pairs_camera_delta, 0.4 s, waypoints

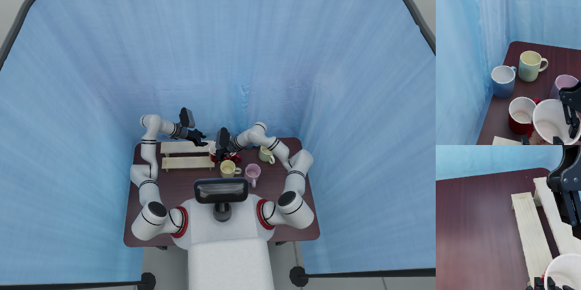R -14 55 1296, -55 34 76, 10 -88 47, 7. L -68 -24 1280, 63 21 74, 24 86 -45, 33. Camera 1387, -1 -46 -89

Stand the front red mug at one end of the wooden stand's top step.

R: position x=-4 y=+0 z=+2 rotation rx=+0.3 ry=+0.1 rz=-0.2 grip=-7 | L: position x=+0 y=-1 z=+0 rotation rx=+0.2 ry=-0.1 rz=+0.1 grip=-1
